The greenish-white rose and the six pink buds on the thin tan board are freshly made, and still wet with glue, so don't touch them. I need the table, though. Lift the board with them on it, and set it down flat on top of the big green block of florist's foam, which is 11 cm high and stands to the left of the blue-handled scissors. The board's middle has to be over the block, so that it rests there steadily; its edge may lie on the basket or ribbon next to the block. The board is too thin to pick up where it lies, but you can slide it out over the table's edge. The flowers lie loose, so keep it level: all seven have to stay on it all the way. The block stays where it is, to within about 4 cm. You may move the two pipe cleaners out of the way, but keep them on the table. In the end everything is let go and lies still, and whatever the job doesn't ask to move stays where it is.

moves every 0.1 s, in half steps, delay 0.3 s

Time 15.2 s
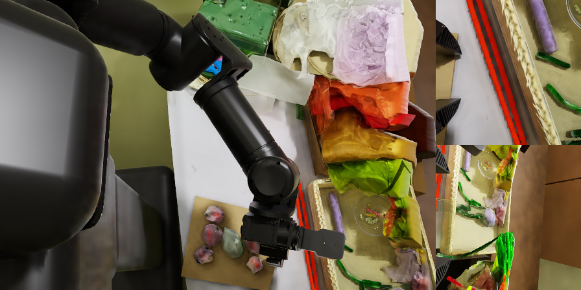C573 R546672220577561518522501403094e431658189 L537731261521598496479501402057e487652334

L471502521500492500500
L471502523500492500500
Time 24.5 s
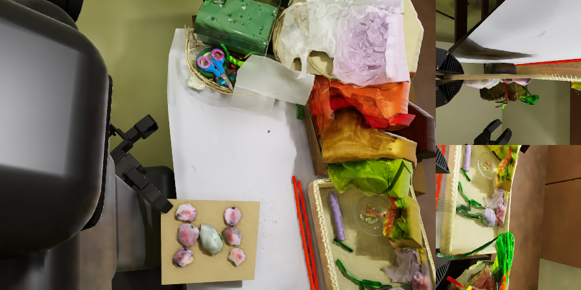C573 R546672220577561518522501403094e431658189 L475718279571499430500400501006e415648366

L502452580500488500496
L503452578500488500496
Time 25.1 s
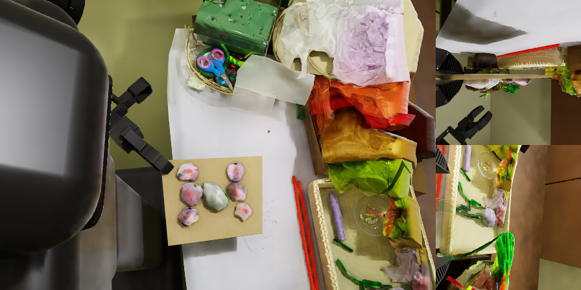C573 R546672220577561518522501403094e431658189 L476705301578500437500400500006e414633381

L501476553500490500496
L501480553500490500496
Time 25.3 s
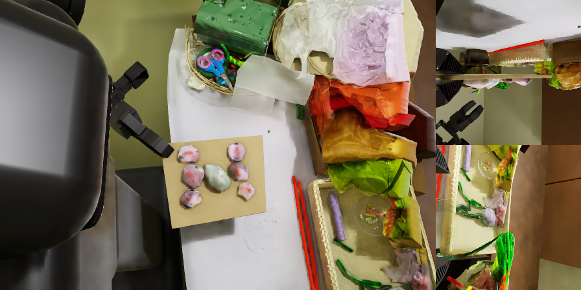C573 R546672220577561518522501403094e431658189 L477702307580500440500400500006e414629384

L503478564500488498496
L503484558502490498496
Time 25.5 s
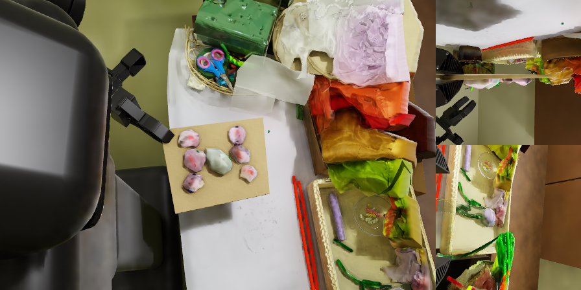C573 R546672220577561518522501403094e431658189 L477698315582500443500400500006e414624387

L503486558502488500496
L505486566500484500496
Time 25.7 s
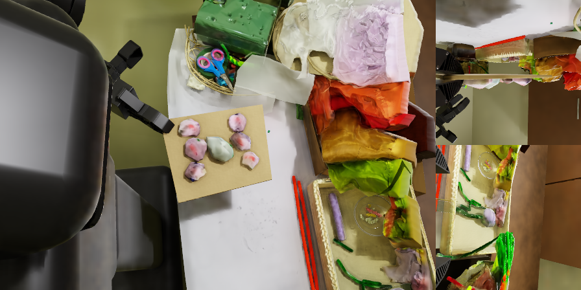C573 R546672220577561518522501403094e431658189 L477696321585499447500400501006e415621389

L504490560500486498496
L502494560500486498496
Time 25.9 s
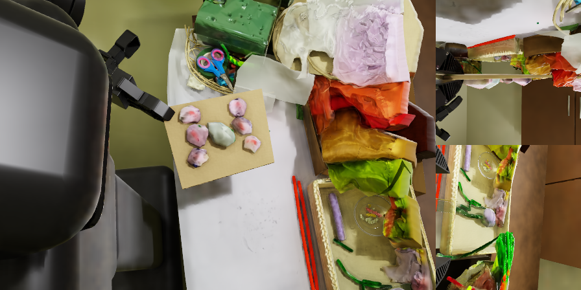C573 R546672220577561518522501403094e431658189 L478695327587500451500400500006e416619391

L502498570502484498496
L503500568502486498496
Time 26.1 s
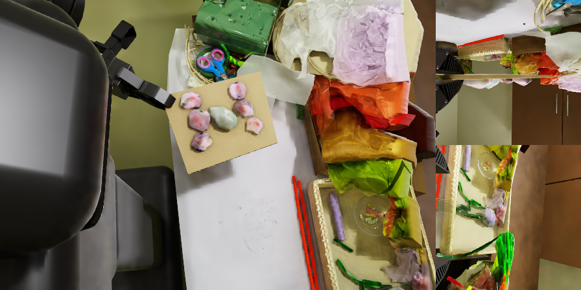C573 R546672220577561518522501403094e431658189 L478693333590499456499400501006e417617392

L505500566502484498496
L504502572502482500496
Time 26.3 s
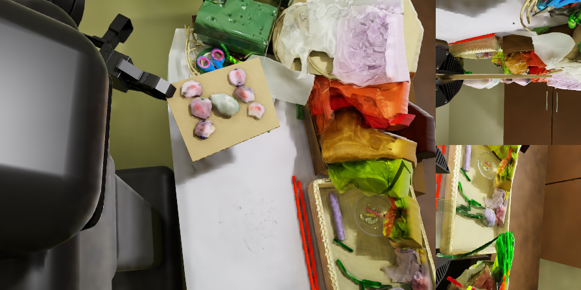C573 R546672220577561518522501403094e431658189 L479693340592499461499400501006e418615392

L503502568502484500496
L503502568500484498496e492490500
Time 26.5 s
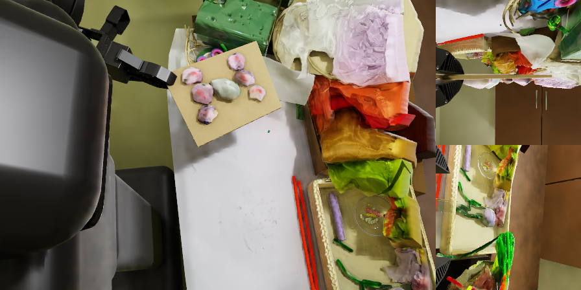C573 R546672220577561518522501403094e431658189 L479693347594498467498400501006e418614393

L504500572500482498496e490492498
L502502570502482498496
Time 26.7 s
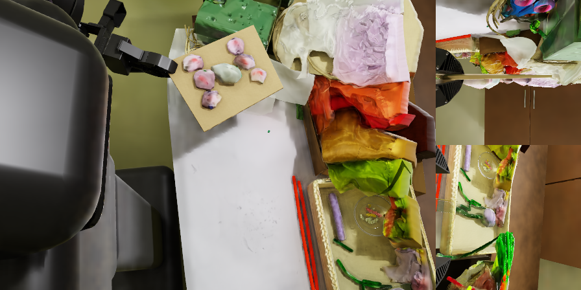C573 R546672220577561518522501403094e431658189 L479693352596498472498400500006e419613393

L505500568502484498496
L506500573500482498496
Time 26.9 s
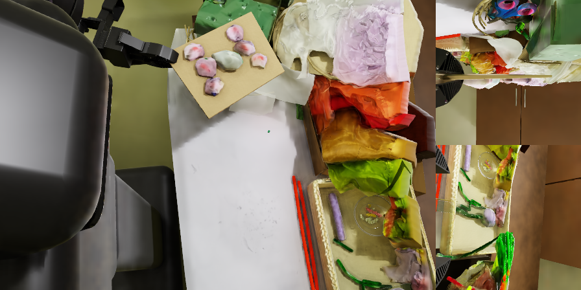C573 R546672220577561518522501403094e431658189 L480693359597498478498400501006e418613394

L505500568502484498496
L505502568502484498496
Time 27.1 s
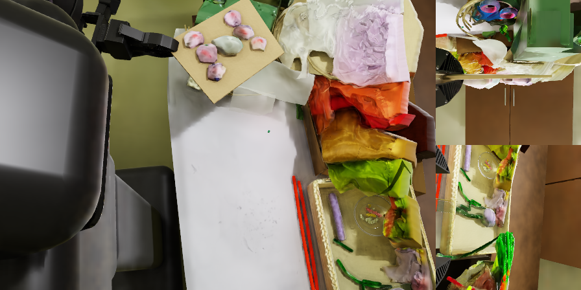C573 R546672220577561518522501403094e431658189 L480693367599497486497400500006e418612394

L504504572500484498496
L505504558502488498496e483498494
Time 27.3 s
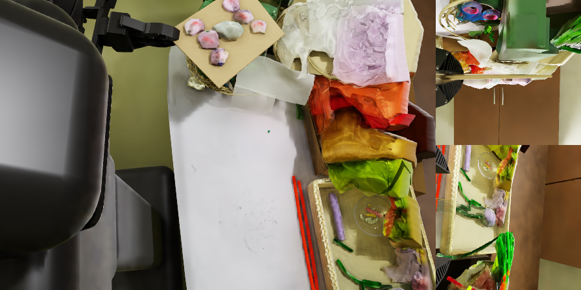C573 R546672220577561518522501403094e431658189 L480693373600497491497400500006e418612394

L503514544502490500496e470510486
L498526538500490500496
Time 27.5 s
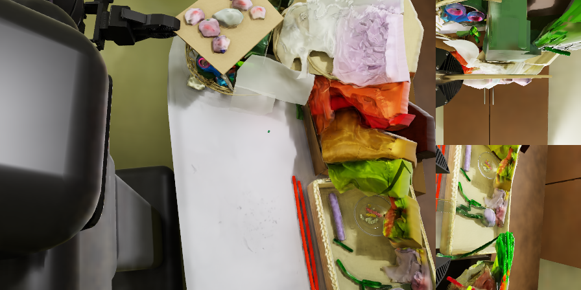C573 R546672220577561518522501403094e431658189 L481694381600496498496400501006e418611394

L499538524502494498496
L504544511
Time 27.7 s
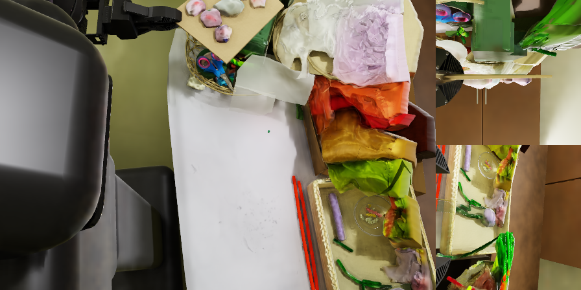C573 R546672220577561518522501403094e431658189 L481695385600496502496400500006e416612393

L505532505
L505518507
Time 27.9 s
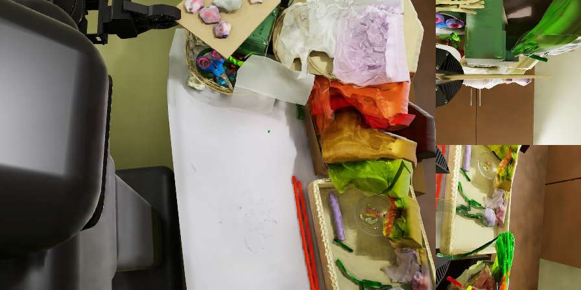C573 R546672220577561518522501403094e431658189 L481699388600496504496400500006e413616390

L503506505500500500514
L502502502500500500508
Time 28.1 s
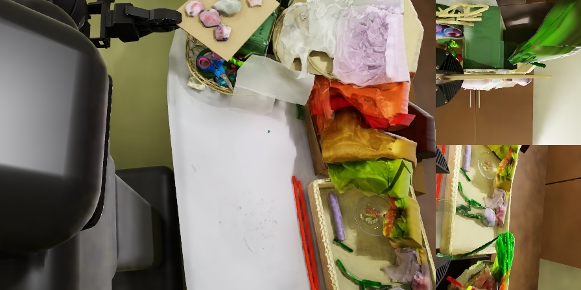C573 R546672220577561518522501403094e431658189 L481702388600496504496400500006e412618388

L502500502500500500506
hold
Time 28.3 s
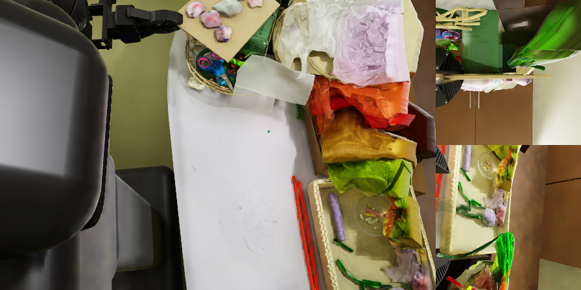C573 R546672220577561518522501403094e431658189 L481703388600496504496400499006e411620388

hold
hold
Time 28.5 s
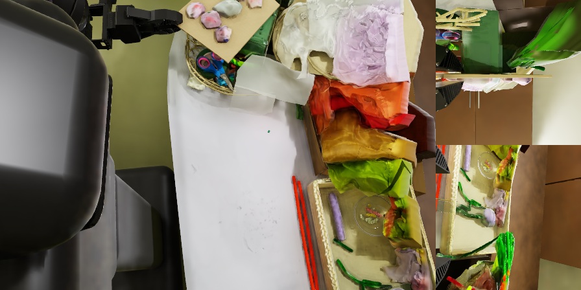C573 R546672220577561518522501403094e431658189 L481703388600496504496400500012e411620387

hold
L496500501502500500516
L492502500502500500516
L464502499500500500512
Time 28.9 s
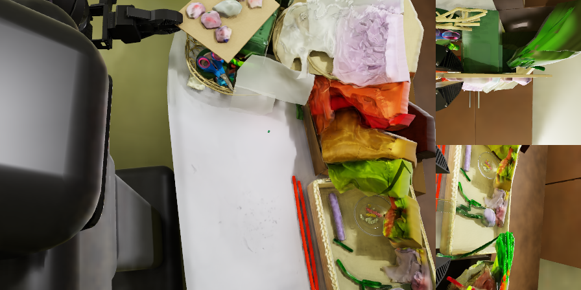C573 R546672220577561518522501403094e431658189 L481703388600496504496400500013e411620388

L435504497500500500505
L438508496e463500480
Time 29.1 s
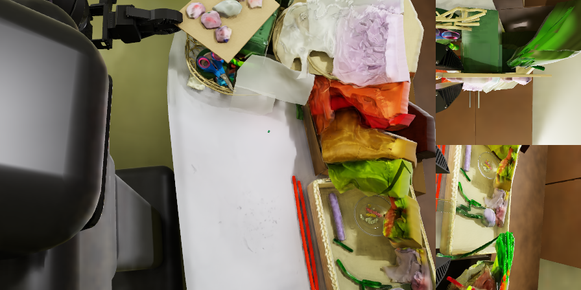C573 R546672220577561518522501403094e431658189 L481703389600496504496400499023e411620387

L447502498e465492483
L453490503
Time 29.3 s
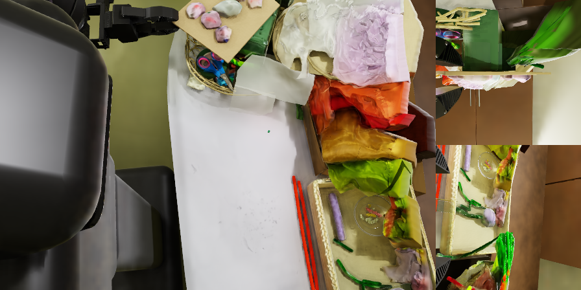C573 R546672220577561518522501403094e431658189 L475703388600494504494400499027e409620386

L457490502
L470494498
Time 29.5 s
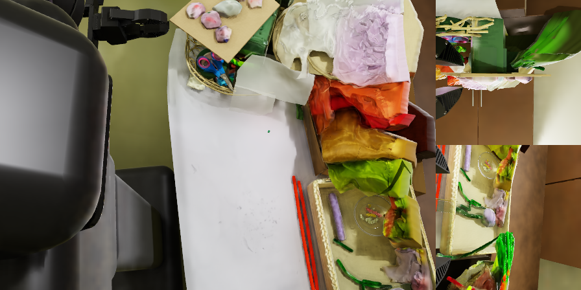C573 R546672220577561518522501403094e431658189 L470703388600495504495400500028e406620385

L472478498
L465460499e477458502
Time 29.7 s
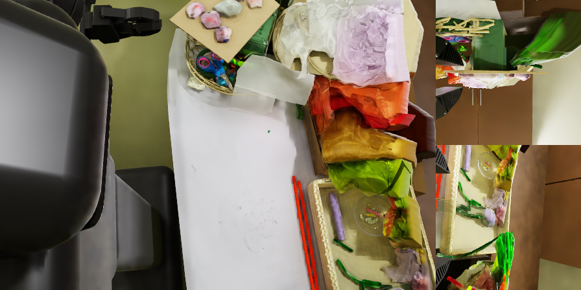C573 R546672220577561518522501403094e431658189 L466702388600495504495400499028e405619384

L476474499e478468498
L487492502
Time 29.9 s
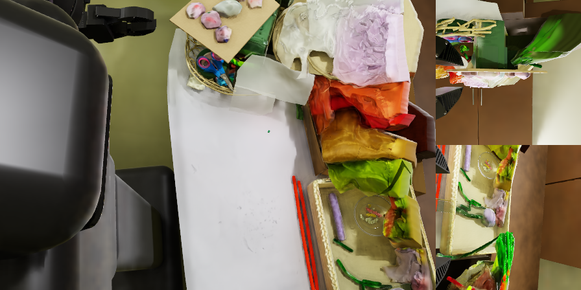C573 R546672220577561518522501403094e431658189 L464700388600495504495400499028e404617385

hold
hold
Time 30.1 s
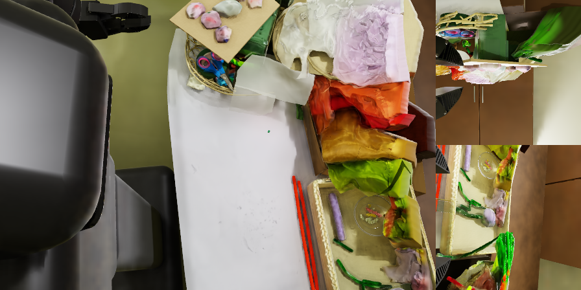C573 R546672220577561518522501403094e431658189 L462698388600495504495400499028e403614385

hold
hold
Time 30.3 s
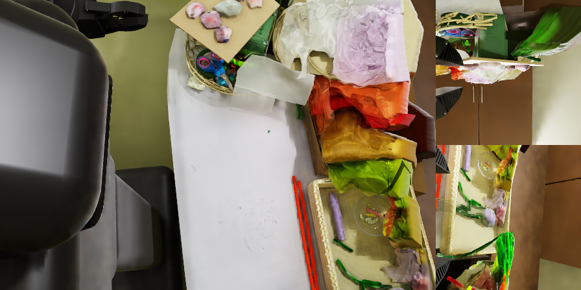C573 R546672220577561518522501403094e431658189 L461697388600495504495400499028e402614385

hold
hold
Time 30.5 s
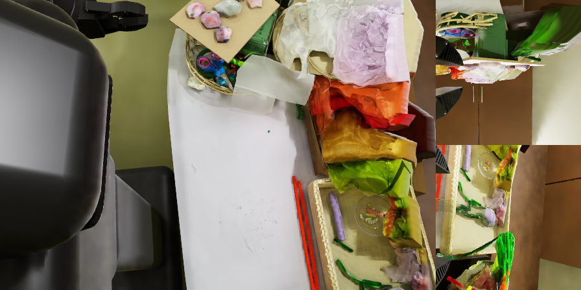C573 R546672220577561518522501403094e431658189 L461697388600495504495400499028e402613385

hold
hold
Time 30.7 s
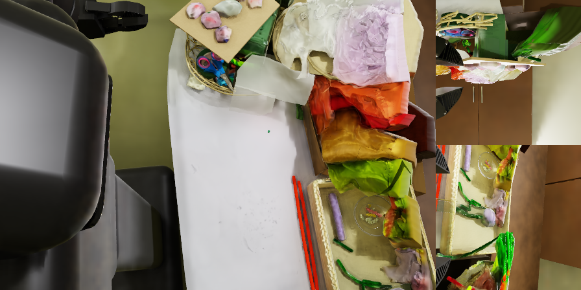C573 R546672220577561518522501403094e431658189 L461697388600495504496400499028e402613385

hold
hold
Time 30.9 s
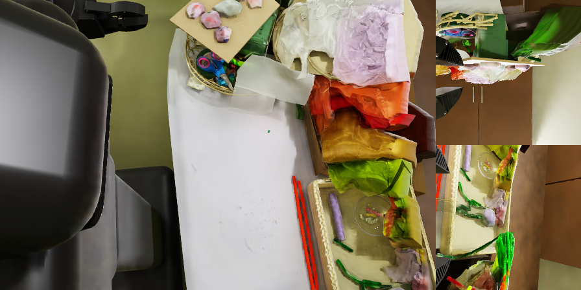C573 R546672220577561518522501403094e431658189 L461697388600496504496400499028e402613385

hold
hold
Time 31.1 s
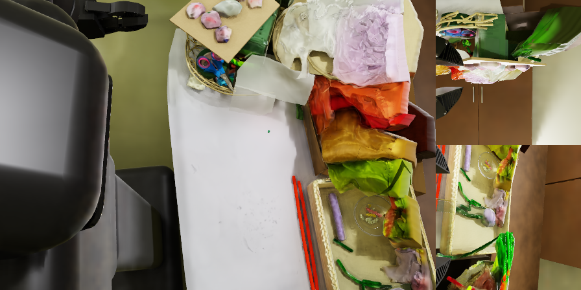C573 R546672220577561518522501403094e431658189 L461697388600496504496400499028e402613385

hold
hold
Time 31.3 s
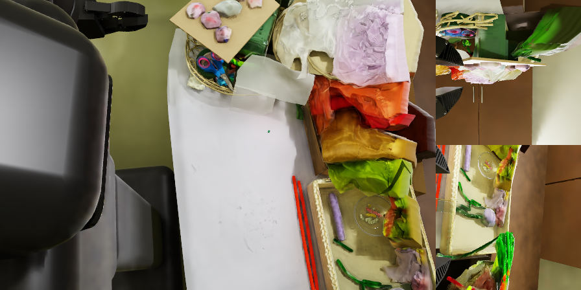C573 R546672220577561518522501403094e431658189 L461697388600496504496400499028e402613385

done
